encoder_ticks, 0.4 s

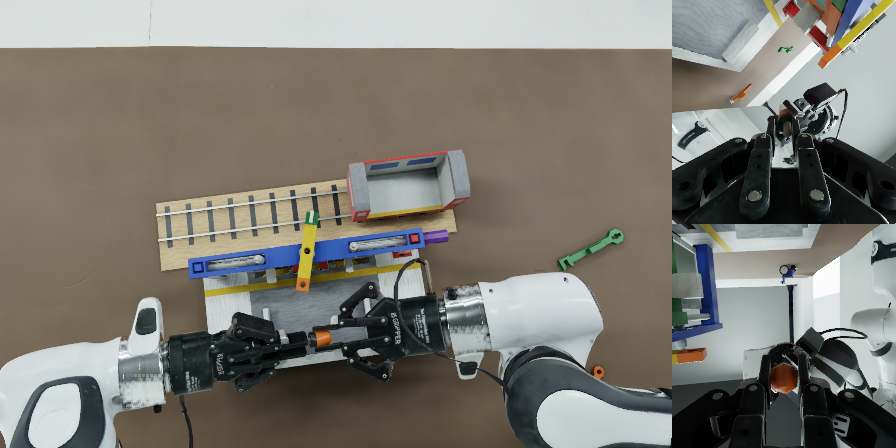R joints 121 -72 -87 -143 4 165 100, 395 24 210, -14 95 -26, -99 -13 4, 22. L joints -37 -20 11 -152 -98 125 -4, 386 60 221, 13 -96 -26, 72 -9 69, 19. Camera 454 15 873, 15 -1 -99, 0 -100 1
3427,1232,1060,420,2090,3928,3187,22,1628,1815,2168,320,938,3470,2007,19

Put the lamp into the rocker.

3430,1230,1060,417,2088,3929,3184,0,1629,1819,2169,319,932,3464,2014,20
